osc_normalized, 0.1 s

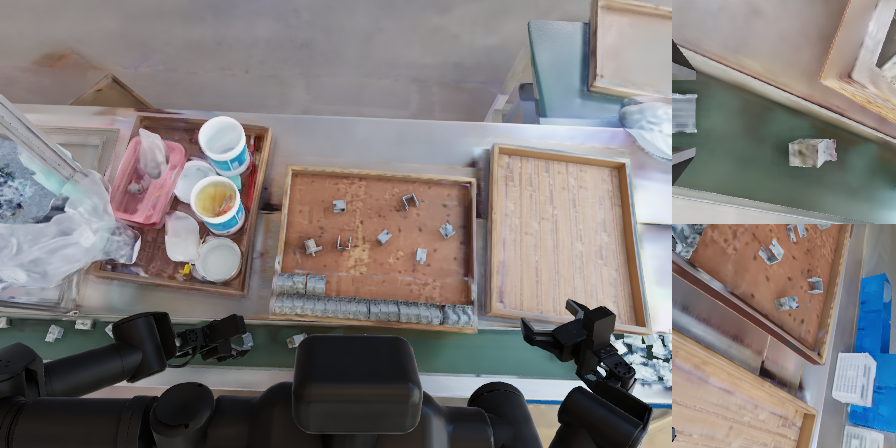R 260 -419 215, 75 35 -56, 40 -92 -4, 107. L 185 262 28, 17 -47 -86, -94 -34 0, 49. Camera 47 19 1227, 36 2 -93, 5 -100 0

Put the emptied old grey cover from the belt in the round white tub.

[0.000, 0.000, 0.000, 0.000, 0.000, 0.000, -1.00, -0.001, -0.005, -0.046, 0.000, 0.000, 0.000, 0.10]
